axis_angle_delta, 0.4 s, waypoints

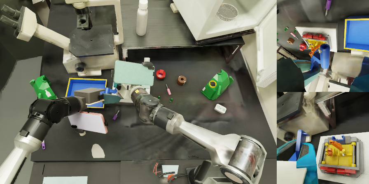R 416 0 171, 80 19 -57, -6 -92 -39, 7. L 336 62 163, 44 -46 -77, 36 88 -32, 42. Camera -2 10 846, 45 -10 -89, -12 -99 5

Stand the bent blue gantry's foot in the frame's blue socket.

right position: 0.0 0.1 0.0; rotation: 0.22 -0.09 0.97 0.2; gripper: 0.1
left position: 0.0 0.0 0.0; rotation: -0.26 0.70 0.67 0.1; gripper: 0.0
